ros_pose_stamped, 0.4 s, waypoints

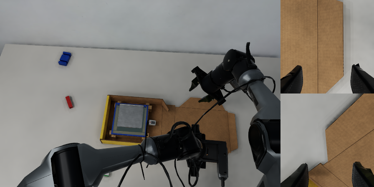R 404 -208 83, 4 28 -96, -73 -64 -22, 44. L 199 -204 83, 15 -37 -92, -99 3 -17, 49. Camera 14 -31 821, 45 3 -89, 6 -100 0
right_pose: {position: {x: 0.4036, y: -0.2081, z: 0.0825}, orientation: {x: -0.906, y: 0.398, z: 0.037, w: 0.141}}
right_gripper: {position: 0.0440}
left_pose: {position: {x: 0.1986, y: -0.2044, z: 0.0831}, orientation: {x: 0.671, y: -0.713, z: 0.189, w: 0.075}}
left_gripper: {position: 0.0495}

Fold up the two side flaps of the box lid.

right_pose: {position: {x: 0.4060, y: -0.2521, z: 0.0854}, orientation: {x: -0.821, y: 0.554, z: 0.056, w: 0.127}}
right_gripper: {position: 0.0449}
left_pose: {position: {x: 0.1982, y: -0.2075, z: 0.0830}, orientation: {x: 0.671, y: -0.713, z: 0.190, w: 0.077}}
left_gripper: {position: 0.0498}
